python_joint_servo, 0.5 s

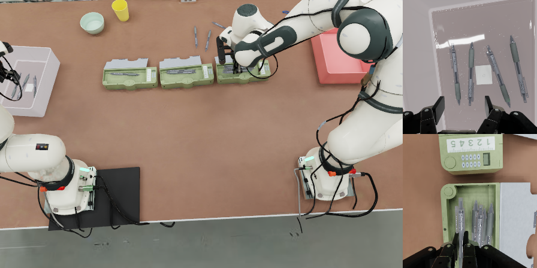R joints 14 25 20 -124 -14 146 -47, 455 -197 61, -1 1 -100, 100 3 -1, 10. L joints -2 15 33 -138 -7 155 47, 430 822 94, 3 11 -99, -19 -98 -12, 64. Camera -247 -3 1105, 35 -2 -94, -5 -100 0
right.servo_j([0.245, 0.431, 0.355, -2.170, -0.242, 2.546, -0.817])
right.gripper.move(0.010)
left.servo_j([-0.034, 0.261, 0.570, -2.405, -0.121, 2.713, 0.812])
left.gripper.move(0.064)

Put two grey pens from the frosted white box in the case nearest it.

right.servo_j([0.245, 0.429, 0.354, -2.174, -0.241, 2.551, -0.814])
right.gripper.move(0.000)
left.servo_j([0.042, 0.408, 0.479, -2.343, -0.225, 2.783, 0.857])
left.gripper.move(0.065)
